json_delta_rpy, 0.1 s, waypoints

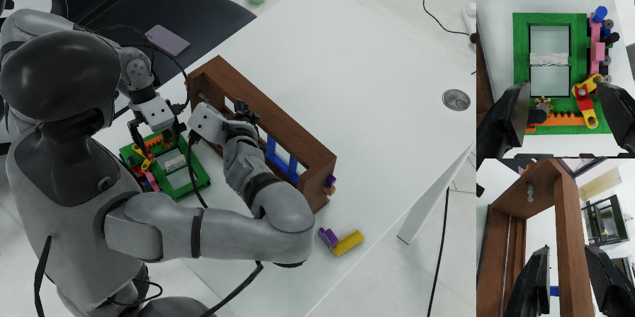R 310 -11 194, 61 69 -40, 61 -9 79, 32. L 211 103 77, -15 -47 -87, -96 28 2, 62. Camera -168 -475 1054, 40 38 -84, 69 -72 0

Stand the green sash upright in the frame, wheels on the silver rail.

{"right": {"position": {"x": 0.5, "y": -0.3, "z": 0.4}, "rotation": {"roll": -0.1, "pitch": 0.1, "yaw": -0.2}, "grip": 0.41}, "left": {"position": {"x": 7.9, "y": -5.8, "z": 4.4}, "rotation": {"roll": -0.4, "pitch": -1.6, "yaw": 0.2}, "grip": 0.79}}
